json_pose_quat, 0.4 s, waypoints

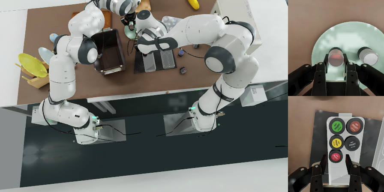R 412 -51 58, 1 0 -100, 5 -100 0, 45. L 646 26 37, 0 0 -100, 8 -100 0, 33. Camera -209 7 1086, 28 -2 -96, -10 -99 -1
{"right": {"position": [0.412, -0.051, 0.058], "rotation": [0.001, -1.000, -0.026, -0.003], "gripper": 0.045}, "left": {"position": [0.646, 0.026, 0.037], "rotation": [0.001, -0.999, -0.041, 0.000], "gripper": 0.033}}

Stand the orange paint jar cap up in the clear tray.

{"right": {"position": [0.406, -0.047, 0.121], "rotation": [0.200, -0.979, -0.031, 0.011], "gripper": 0.057}, "left": {"position": [0.628, 0.021, 0.097], "rotation": [-0.078, -0.990, -0.121, 0.004], "gripper": 0.000}}
